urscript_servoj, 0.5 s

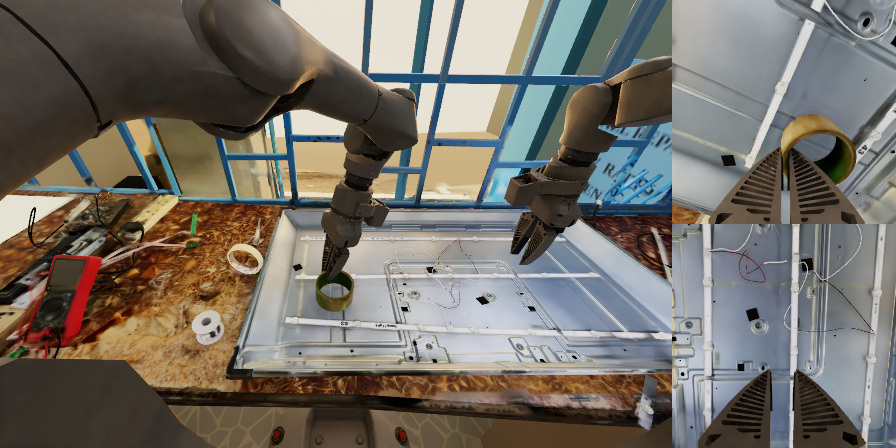R joints 46 -58 -154 -89 29 -11 64, 264 -423 106, 0 0 -100, 100 3 0, 29. L joints -20 -16 133 -52 -79 76 -50, 239 42 60, -11 26 -96, -91 -43 0, 7. Base. Camera -219 26 545, 81 -1 -59, 0 -100 1
servoj([0.8111, -1.0065, -2.6956, -1.5470, 0.5054, -0.1876, 1.1119]) # right
rq_move(193) # right
servoj([-0.3491, -0.2756, 2.3273, -0.9158, -1.3710, 1.3218, -0.8784]) # left
rq_move(241) # left
set_base([0.000, 0.000, 0.0000])

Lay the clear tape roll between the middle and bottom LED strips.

rq_move(192) # right
servoj([-0.3342, -0.2808, 2.3325, -0.9019, -1.3710, 1.3168, -0.8750]) # left
rq_move(253) # left
set_base([0.000, 0.000, -0.0001])
